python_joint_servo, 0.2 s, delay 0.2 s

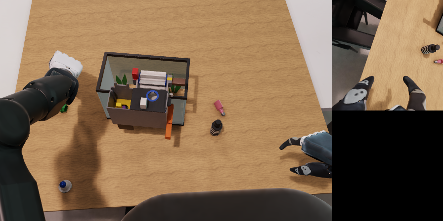R joints -14 -83 18 -39 13 23 20, 321 -261 189, 4 41 -91, 94 30 18, 45, tips 11 88 175, 12 148 182, -3 97 122, -22 100 124, -41 101 123. L joints -96 34 -139 27 -23 23 -1, 621 301 111, 15 44 -89, 96 -29 2, 34, tips -10 95 175, -10 145 186, 4 98 123, 23 100 124, 41 103 123. Camera 109 34 886, 45 -2 -89, -5 -100 0
right.servo_j([-0.244, -1.456, 0.317, -0.688, 0.234, 0.395, 0.353])
right.gripper.move(0.045)
right.move_thumb(0.011, 0.088, 0.175)
right.move_index(0.012, 0.148, 0.182)
right.move_middle(-0.003, 0.097, 0.122)
right.move_ring(-0.022, 0.100, 0.124)
right.move_little(-0.041, 0.101, 0.123)
left.servo_j([-1.677, 0.594, -2.433, 0.479, -0.404, 0.404, -0.020])
left.gripper.move(0.034)
left.move_thumb(-0.010, 0.095, 0.175)
left.move_index(-0.010, 0.145, 0.186)
left.move_middle(0.004, 0.098, 0.123)
left.move_ring(0.023, 0.100, 0.124)
left.move_little(0.041, 0.103, 0.123)

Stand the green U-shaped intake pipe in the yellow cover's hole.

right.gripper.move(0.050)
right.move_index(0.012, 0.147, 0.182)
left.servo_j([-1.570, 0.497, -2.539, 0.634, -0.381, 0.452, 0.007])
left.gripper.move(0.040)
left.move_index(-0.010, 0.144, 0.186)
